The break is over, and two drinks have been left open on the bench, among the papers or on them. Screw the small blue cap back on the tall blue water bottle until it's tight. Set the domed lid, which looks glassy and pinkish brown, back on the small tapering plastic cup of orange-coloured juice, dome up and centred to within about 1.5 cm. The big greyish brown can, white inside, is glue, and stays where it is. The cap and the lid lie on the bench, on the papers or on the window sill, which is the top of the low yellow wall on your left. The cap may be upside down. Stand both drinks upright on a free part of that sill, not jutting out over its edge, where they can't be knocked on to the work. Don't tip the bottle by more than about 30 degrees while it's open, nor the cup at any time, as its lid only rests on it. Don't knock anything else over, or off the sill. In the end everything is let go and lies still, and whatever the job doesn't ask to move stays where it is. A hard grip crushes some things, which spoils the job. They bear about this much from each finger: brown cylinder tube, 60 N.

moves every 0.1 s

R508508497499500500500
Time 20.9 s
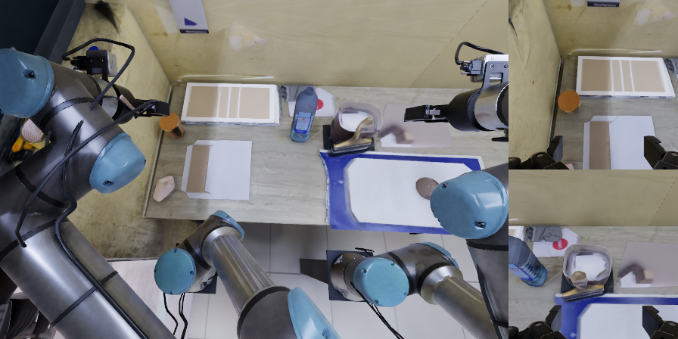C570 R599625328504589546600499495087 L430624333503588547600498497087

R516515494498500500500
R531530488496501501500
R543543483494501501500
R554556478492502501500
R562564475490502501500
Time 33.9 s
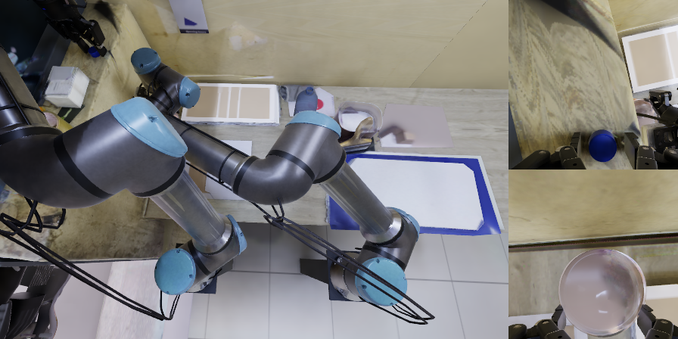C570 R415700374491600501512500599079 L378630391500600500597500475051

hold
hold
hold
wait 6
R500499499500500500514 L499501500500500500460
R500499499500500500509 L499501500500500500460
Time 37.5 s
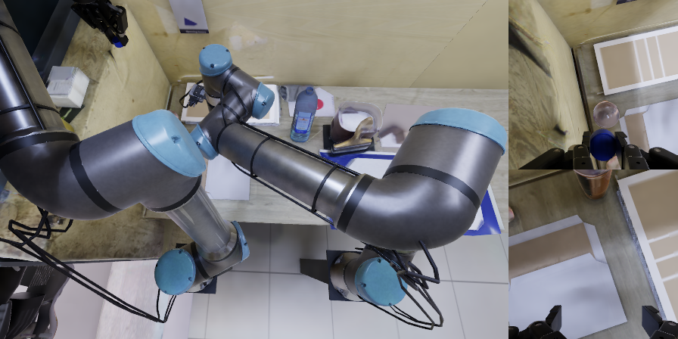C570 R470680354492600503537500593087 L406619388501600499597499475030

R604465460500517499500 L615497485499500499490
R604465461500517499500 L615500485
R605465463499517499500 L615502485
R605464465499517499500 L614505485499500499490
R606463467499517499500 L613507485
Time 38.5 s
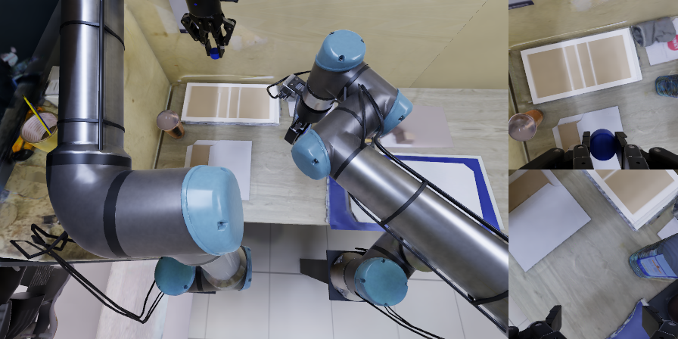C570 R533656335494600505568501574087 L472624380502600497597497475030

R607459483499518499500 L604524486
R608459485499518499500 L602527487
R607457487499518499500 L601528487
R604458489499517499500 L600529487499500499490
R601459490499517499500 L600529487
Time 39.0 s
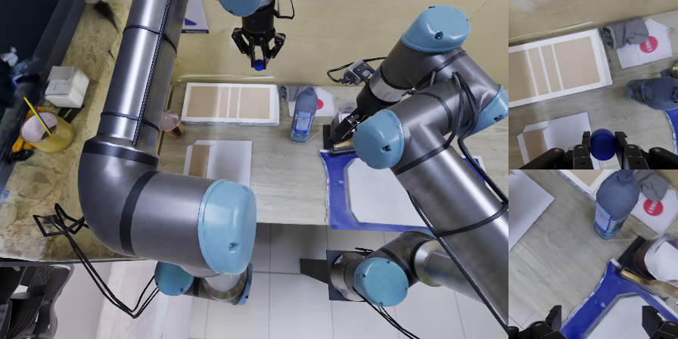C570 R565643331496600505580500560087 L503632376503600496597496475030

R587465491499514499500 L599530487
R574470493499512499500 L599530488
R551479495499508499500 L589533489
R532487497499505500500 L580536490
R517494498 L562539492
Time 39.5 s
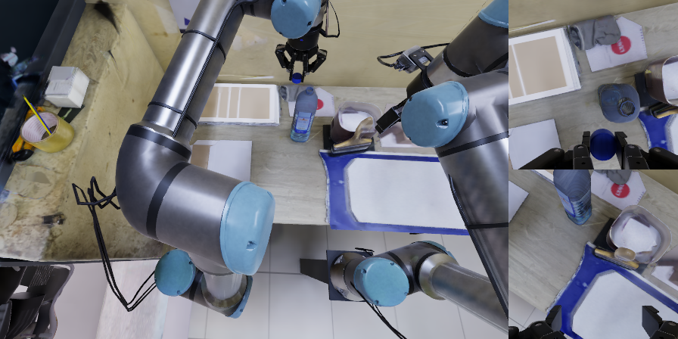C570 R585635329497600505586500550087 L530642373503600495597496475030

R508498499 L547540494
R503500500 L530531495
L518521496
L510512497
L505506498
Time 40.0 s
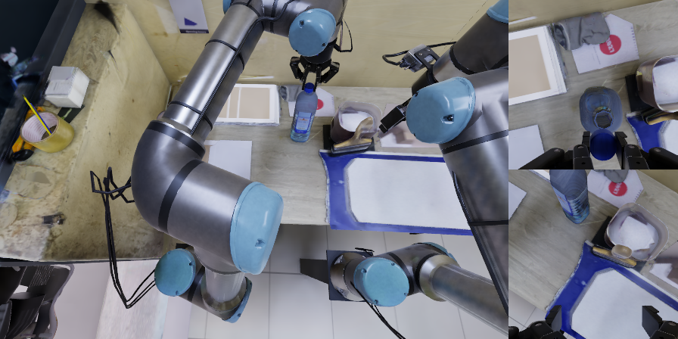C570 R587634329497600504587501549087 L539651372503600495597496475030

L503503499
L502501499
hold
hold
hold
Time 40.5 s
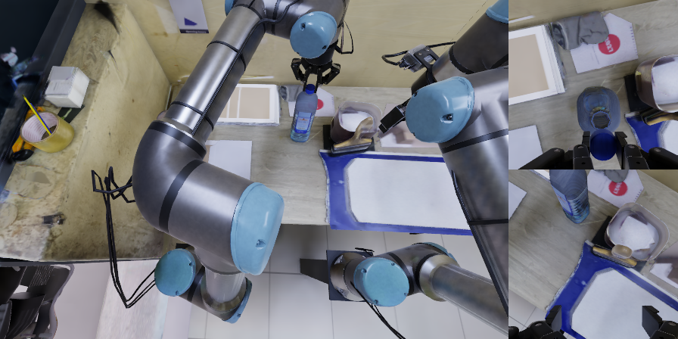C570 R587635329497600504587501550087 L540651372503600495597496475030

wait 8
L501502506
L502505511
L503508515
L504511517
L504513514
L503514510
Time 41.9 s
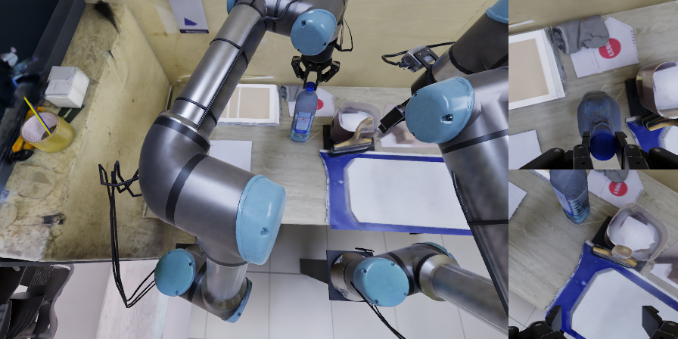C570 R587635329497600504587501550087 L540653375503600495597495475030

L502514506
L501514503
L501512501
L500510500
L500507500
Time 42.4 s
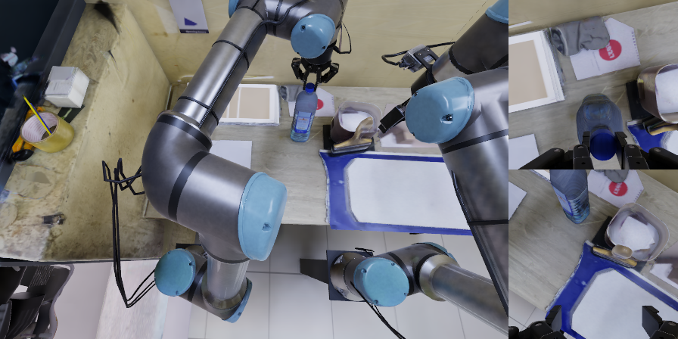C570 R587635329497600504587501550087 L541656377504600496597495475030

L500505500
L500504500
L500503500
L500503499
hold
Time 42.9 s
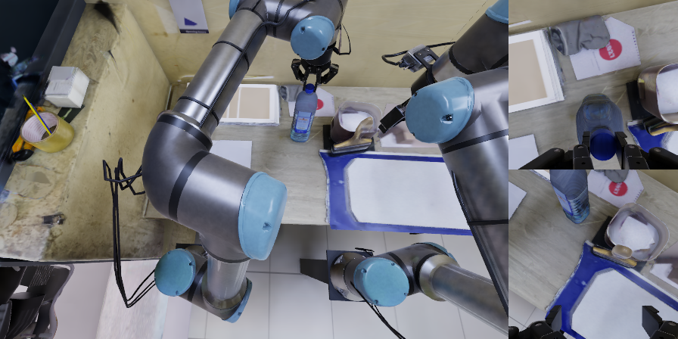C570 R587635329497600504587501550087 L541657377503600495597495475030

hold
hold
hold
hold
R500500500500500500464 L500499500499500500540
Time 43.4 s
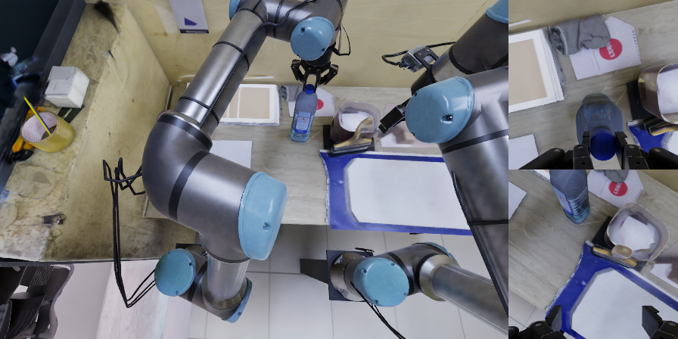C570 R587635329497600504587501550087 L541657377503600495597495475030

R500500500500500500464 L500499500499500500540
R500500500500500500464 L500499500499500500540
L501499501500500500540
R500500500500500500472 L501498501500500500540
R500500500500500500488 L500498501500500500533
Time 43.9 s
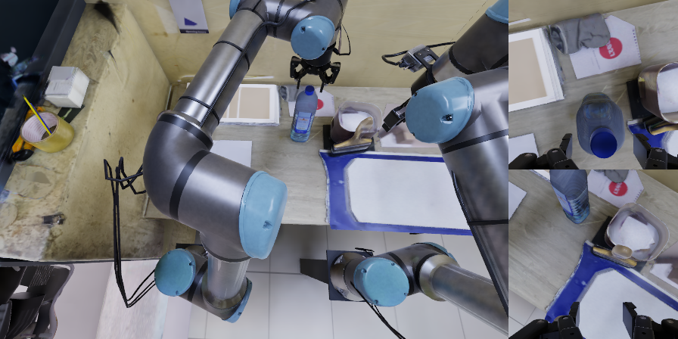C570 R587635329497600504587501550051 L541657376503600495597495475070

L500499500500500500519
L500499500500500500517
L500500500500500500508
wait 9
R493500507 L499489499501500499500
R486499515499500499500 L498477497
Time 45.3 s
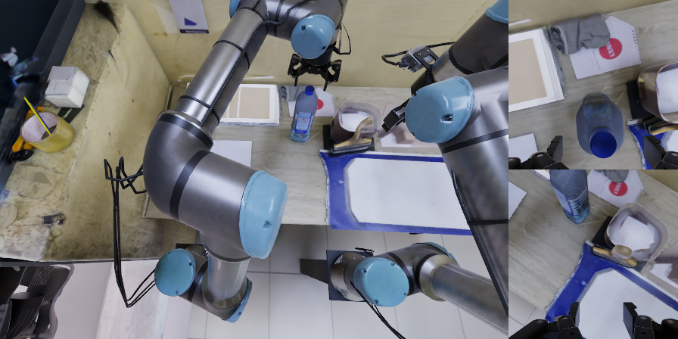C570 R586635330497600504587501550051 L541657377503600494597495475088

R472499529 L494474477513499497500
R460498542498500498500 L490471457524499495500
R448499554497500498500 L487481439535498492500
R440500562496500498500 L486492426542497490500
R434503567496500498500 L487508431547496489500
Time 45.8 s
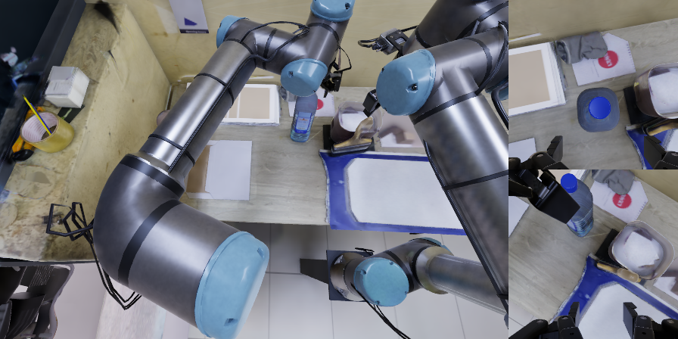C570 R574634342499600501587501550051 L538651365509598520597496475088

R431506569495500498500 L489521439549496488500
R430511570495500498500 L493536456551496488500
R430515571495500498500 L496547470551496488500
R433519568496500498500 L499556484551496488500
R436523565496500498500 L501562493550496488500
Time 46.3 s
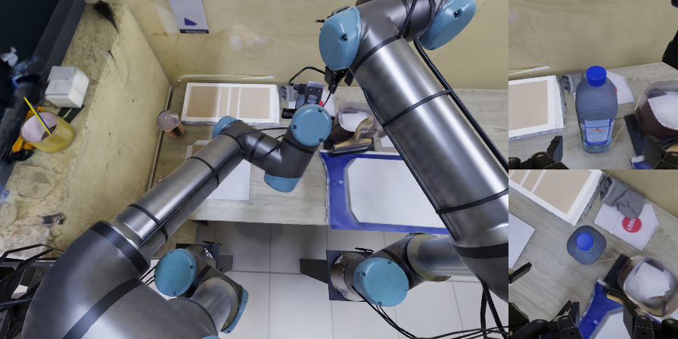C570 R554638363501600496587501549051 L537661354517576562597497477088

R452519548497500498500 L500553496541496490500
R461518539 L500550498537497491500
R468517532 L499546498534497492500
R477512522 L498534497525498494500
R485508515 L498522496517498496500
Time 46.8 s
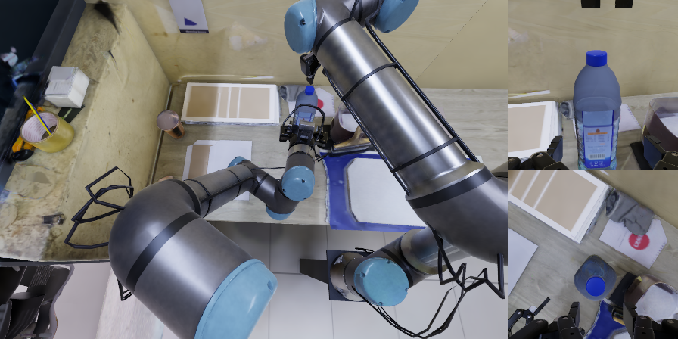C570 R543643375502600494587501549051 L538675354520549585598497478088

R491504509 L498512496509499497500
R495502505 L499506498505499499500
R497501503 L500503499
R498500501
hold
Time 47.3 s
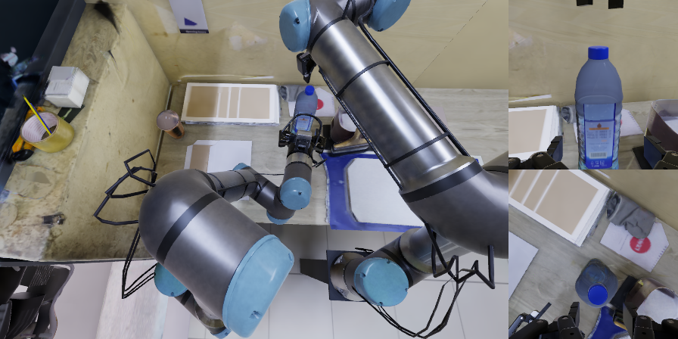C570 R541644377502600494587501549051 L537678354520543588598497479088

hold
hold
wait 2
R500509500 L502503511501500499500
R499518500 L504507522503500499500
R499527500 L507513535505500498500
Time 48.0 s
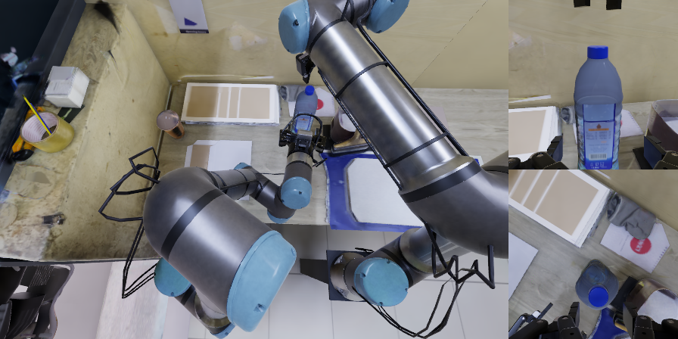C570 R541645377502600494587501549051 L538678355520542589598497479088

R499533500 L509519544506499498500
R500533499 L509522548506499498500
R500532499 L510523548505499499500
R501529498 L509522546505499499500
R501527498 L508521543504499499500
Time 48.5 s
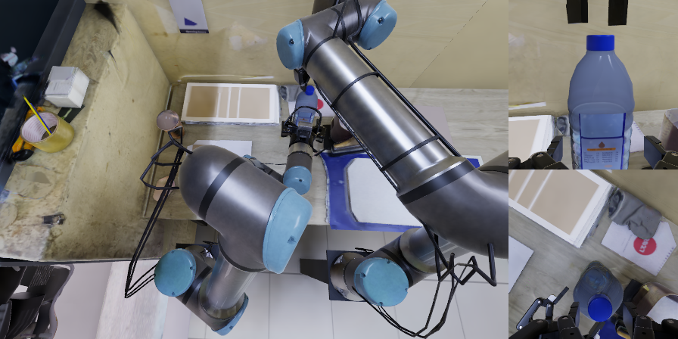C570 R540655377502600494587501549051 L541684369520537591598496480088

R501520498 L506516532503499499500
R501513499 L504511522
R500507499 L502507513
R500504499 L501503507
R500502499 L500502503
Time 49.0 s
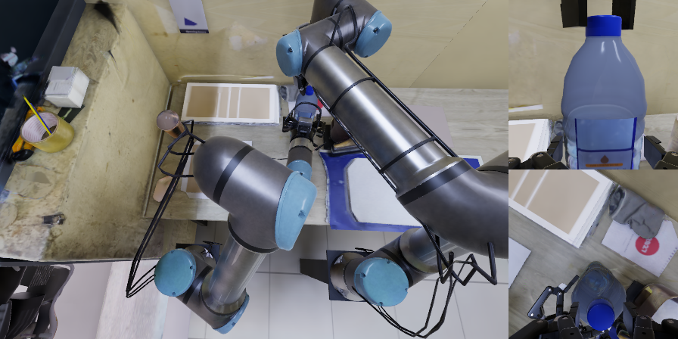C570 R541659377502600494587501549051 L542688375520535592598496480088

L499501502
hold
hold
hold
hold
hold
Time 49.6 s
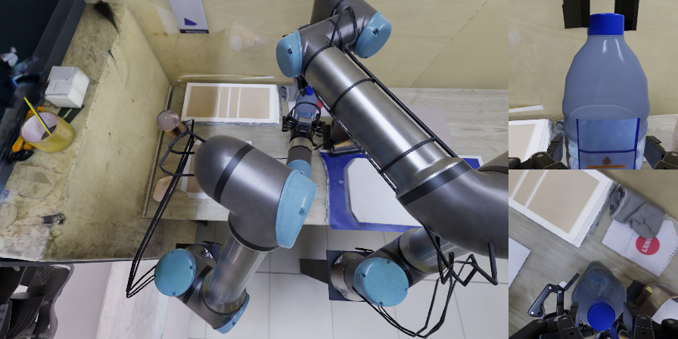C570 R541659377502600494587501549051 L542688376520534592598496480088

R500500500499500500460 L500500499500500500460
R500500500499500500460 L500500499500500500460
R500500500499500500460 L500500499500500500460
hold
R501501501500500500460 L500500499500500500460
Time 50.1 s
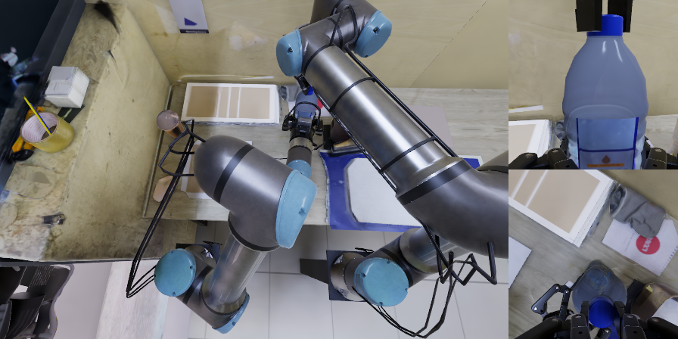C570 R541659377502600494587501549030 L542688376520534592598496480068

R500501501500500500470 L501500499500500500460
R500501501500500500470 L501500500500500500460
R500501501500500500470 L501500500500500500460
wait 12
R501501500
R501502500
R501504500
R501505500
R501505500501509499490
R501505500501518498490
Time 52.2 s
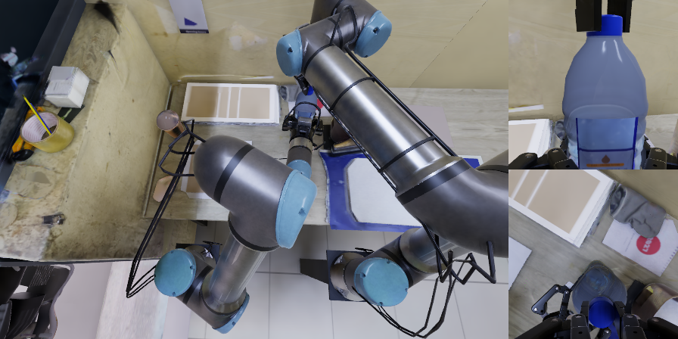C570 R541659377502600494588501548030 L542688376519534592598496481068

R501505500501526497490
R501504499501532497490
R501504499500535497490
R500504499500536497490
R500503499500537497490
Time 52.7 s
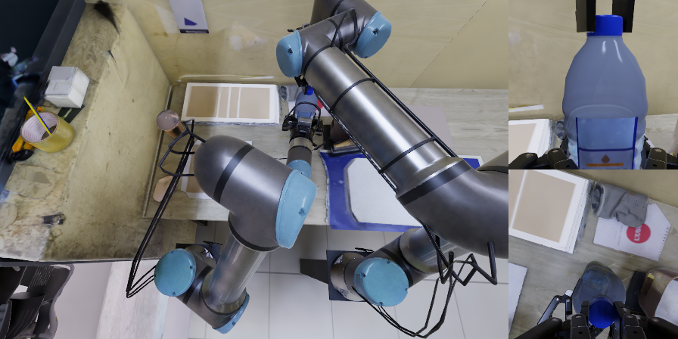C570 R541659377502600494597499523030 L542688376519534592598496481068

R500504499500542497490
R501504499500544497490
R501504499500542497490
R501504499500541497490
R501505499500548496490
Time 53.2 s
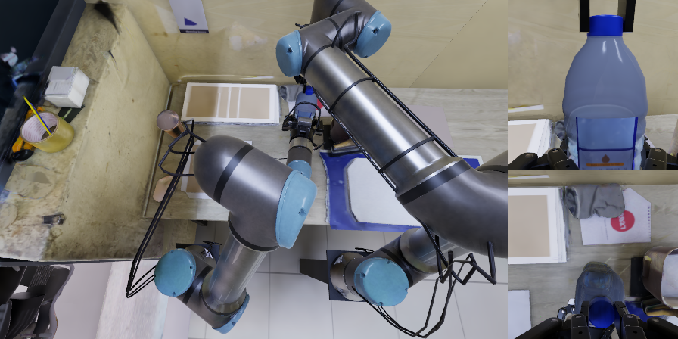C570 R541659377502600494599497488030 L542688376519534592598496481068

R500505499500550496490
R500500500500500500490
R500500500500500500490
R500499500500491501490
R500498500500492501490
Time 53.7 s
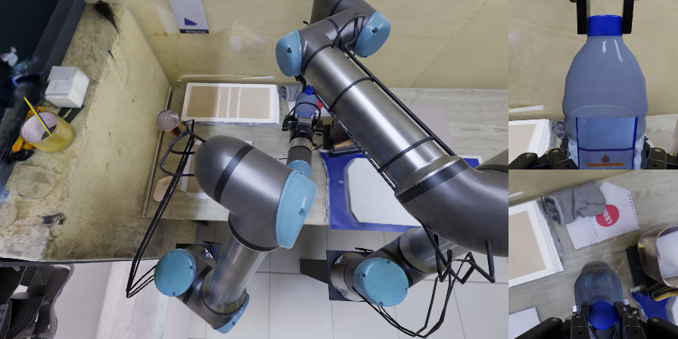C570 R541659377502600493595496469030 L542688376519534592598496481068

R501497500500496500490
R501497500
R501497500
R500498500
R500498500
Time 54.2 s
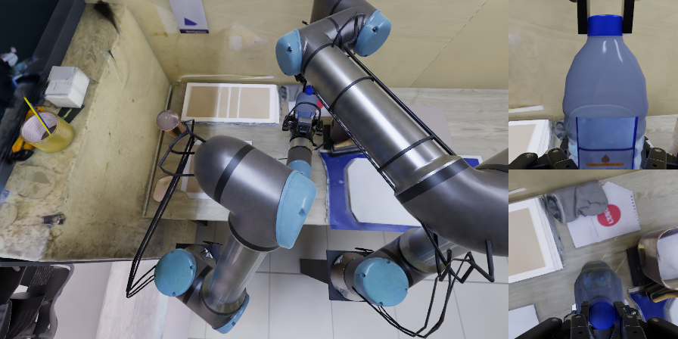C570 R541659377503600493596495471030 L542688375520534592598496481068

R500498501
R500498501
R500499500501506500490
R500500500501512500490
R500500500501517499490
R499500500501521499490
R499500500501524499490
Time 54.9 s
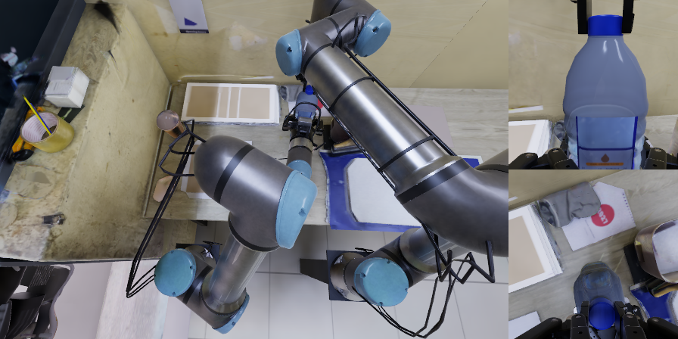C570 R541659377503600493591495460031 L542688375520534592598496480068

R499500500501526499490
R500500500500500500490
R500500500500500500490
R500500500500495500490
R500500500500497500490
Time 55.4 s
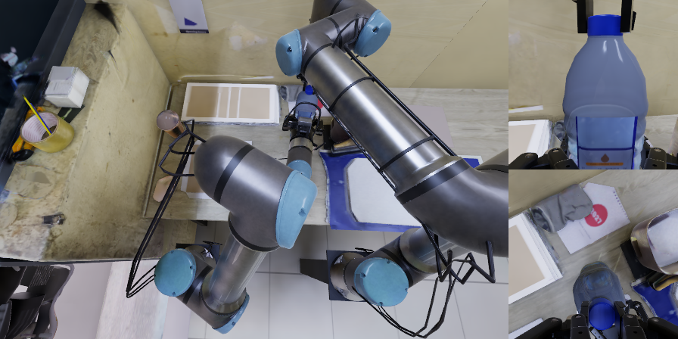C570 R541659377503600494588494452031 L542688375520534592598496481068

hold
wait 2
R500500500500506500490
R500500500500512500490
R500500500500518499490
R500500500500521499490
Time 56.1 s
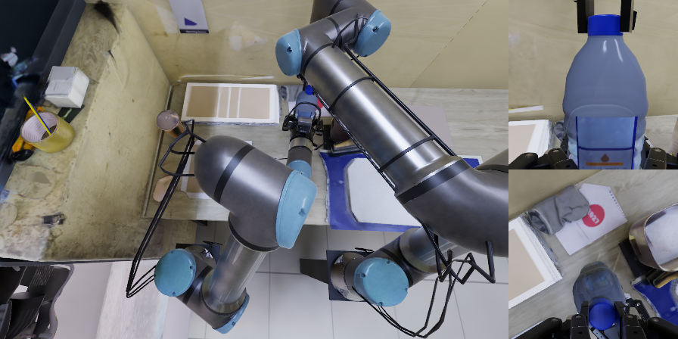C570 R541659377503600494584494446031 L542688375520534592598496481068

R500500500501525499490
R500500500500500500490
R500500500500500500490
R500500500500495500490
R500500500500497500490
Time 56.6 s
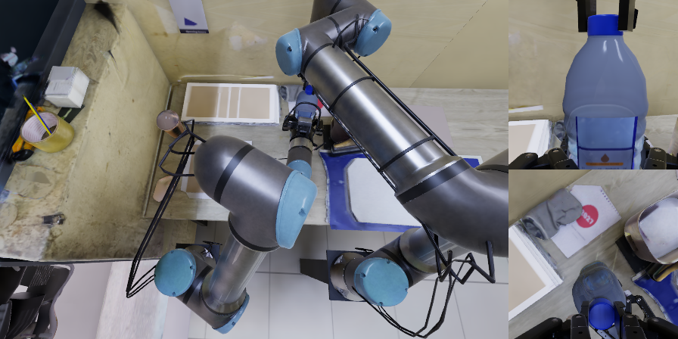C570 R541659377503600494580494440030 L542688375520534592598496481068

hold
hold
hold
R500500500500500500530
R500500500500500500530
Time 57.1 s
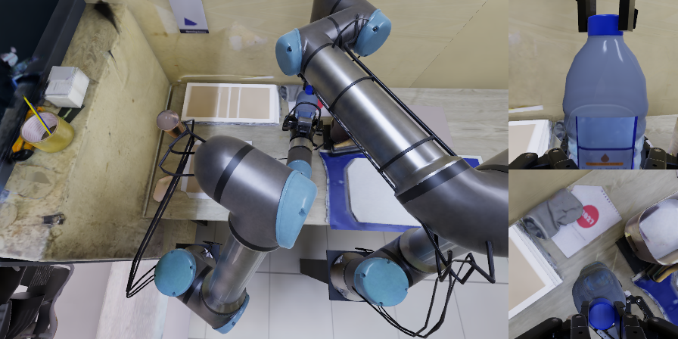C570 R541659377503600494580494440030 L542688375520534592598496481068

R500500500500500500530
R500500500500500500530
R500500500500500500530
R500502499499500500514
hold
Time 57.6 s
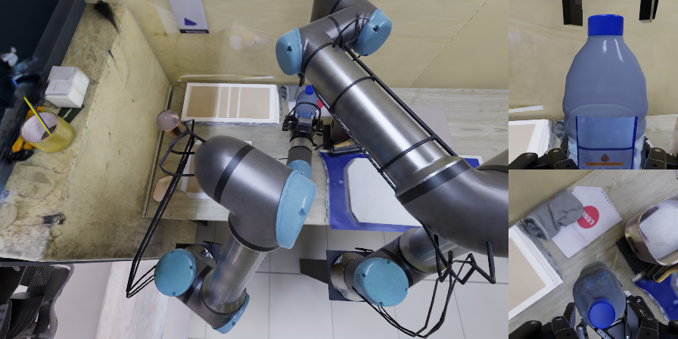C570 R541658377503600494580494440060 L542688375520534592598496481068

hold
hold
hold
hold
hold
hold
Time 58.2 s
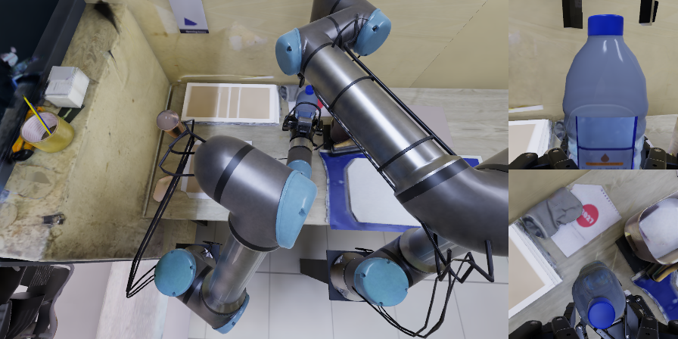C570 R541659377503600493580493440060 L542688375520534592598496481068

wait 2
R501488501
R501476501
R516462495
R530452488
R552454478 L499488500
R569459469 L498476501
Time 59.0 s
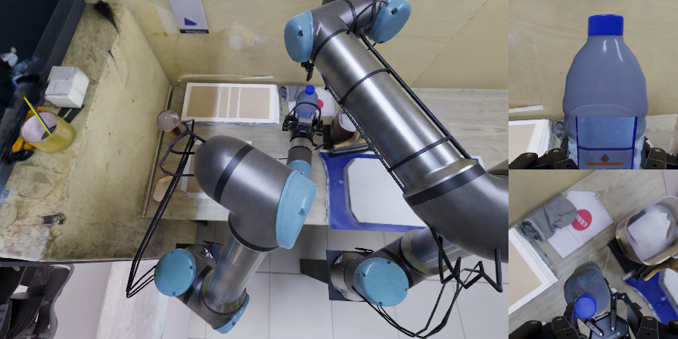C570 R547648375503600493580493440060 L542687375520534592598496480068

R582466463 L489454503500498500490
R590472458 L480433506500497500490
R593475456 L461424511500493500490
R595477455 L445419515500490500490
R595477455 L431421518501487500490
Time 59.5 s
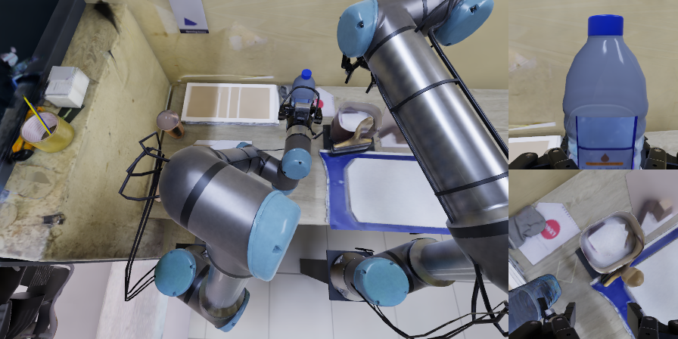C570 R574640363503600493580493440060 L534670378515535592599496485068

R595478455 L421424521501485500490
R593478456 L416427522501484500490
R590479457 L413428522501484500490
R577482463 L412429522501484500490
R566485468 L411429522501484499490
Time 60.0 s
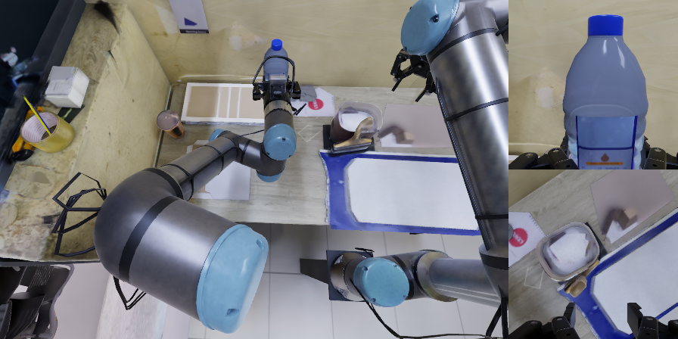C570 R601633351503600493580493440060 L510649384500535594600497501068

R545490477 L411428523501484499490
R528493485 L411428523501484499490
R515496491 L411428523501484500490
R508498495 L411428523501483500490
R504499497 L411428523501483500490
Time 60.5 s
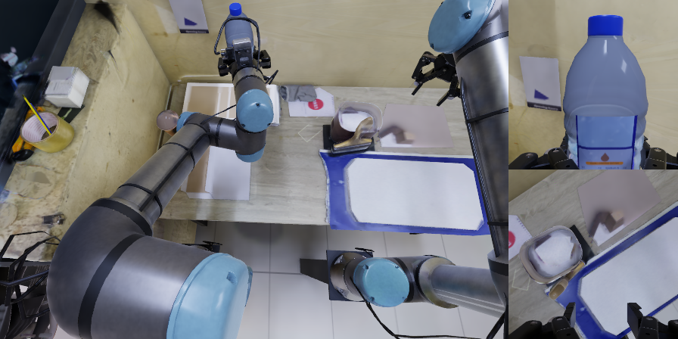C570 R610631346503600493580493440060 L484629392485535592598497518068

R502499498 L411427522501483500490
L410427522501483500490
L410427522501484500490
L410428522501484500490
L410430522501484500490
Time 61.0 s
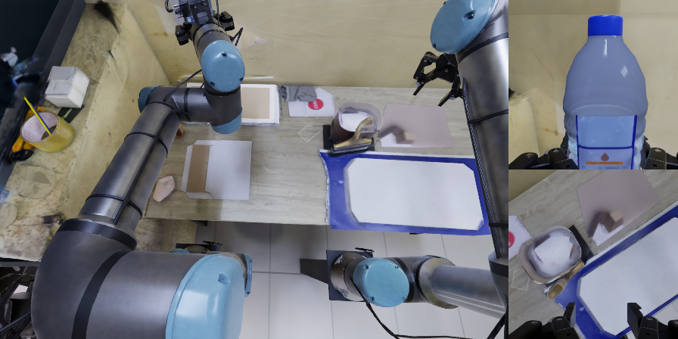C570 R610631346503600493580493440060 L457609399469535588594497534068

L411435522501484500490
L410439522501484500490
L410446523501484500490
L410454525500484500490
L411462525500484500490
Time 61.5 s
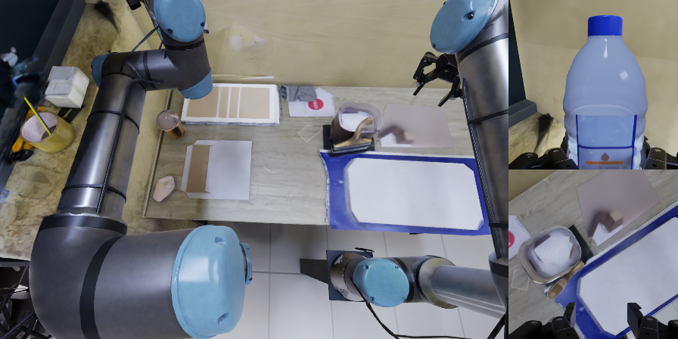C570 R610631346503600493580493440060 L431592406455535582587497549068

L412468526500485500490
L414475526501485500490
L416481526501486500490
L418487525501486500490
L420491525501487500490
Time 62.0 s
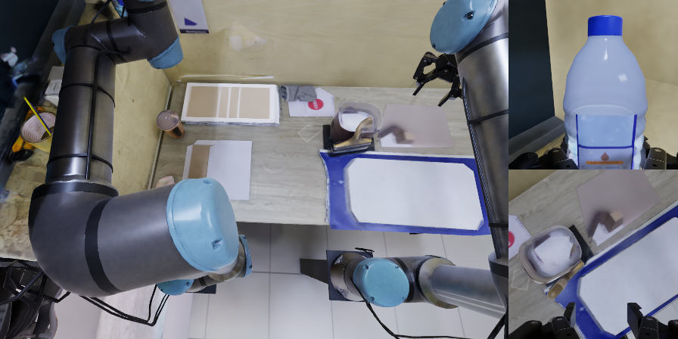C570 R610631346503600493580493440060 L406585414443535575579497562068

L421494525501487500490
L422496525500488500490
L423497525500488500490
L423498525500488500490
L430505522501489500490
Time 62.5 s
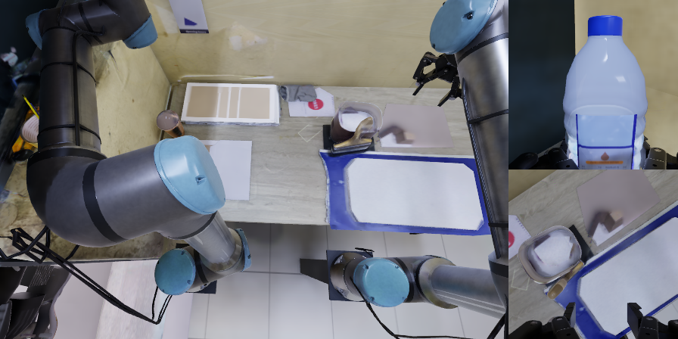C570 R610631346503600493580493440060 L383585422434535567570497571068

L436512520501490500490
L453521514501492500490
L468527510501495500490
L481521505501497500490
L489515503
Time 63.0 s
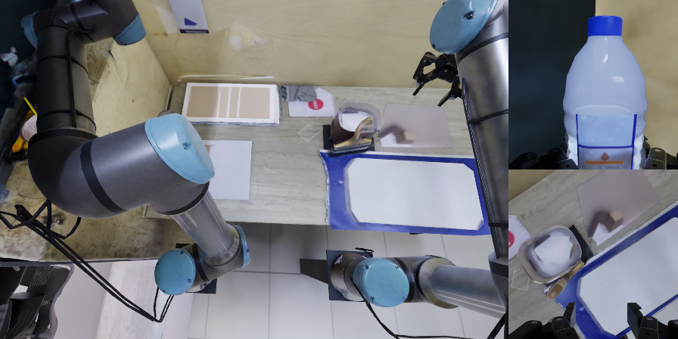C570 R610631346503600493580493440060 L370591426430535562565496576068

L494509501
L496504500
L498501500
hold
hold
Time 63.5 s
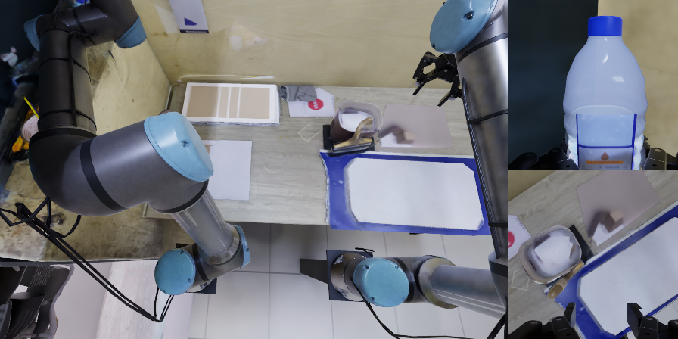C570 R610631346503600493580493440060 L369592426429535562565496576068

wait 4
L500500500
L500501500
L500502500
L500502500
L500504500
L500505500
L500505500
L500504500
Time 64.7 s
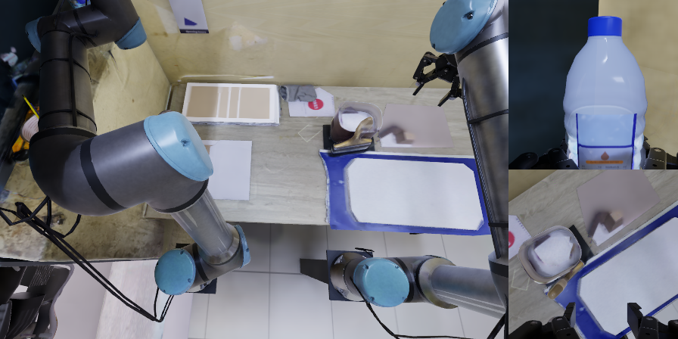C570 R610631346503600493580493440060 L369593426429534562565496576068

L500504500
L500505500
L500505500
L500504500
L500504500
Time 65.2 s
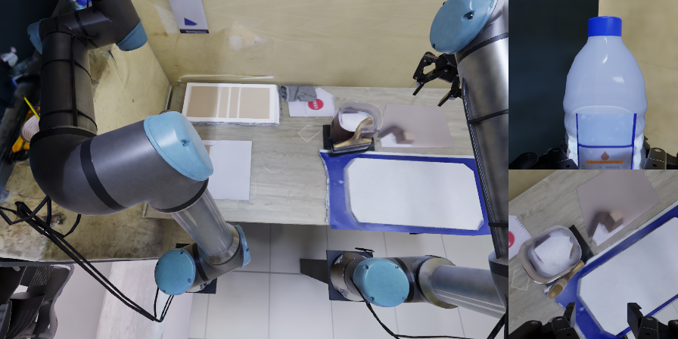C570 R610631346503600493580493440060 L369594426429534562565496576068

L500504500
L500505500
L500505500
L500500500
hold
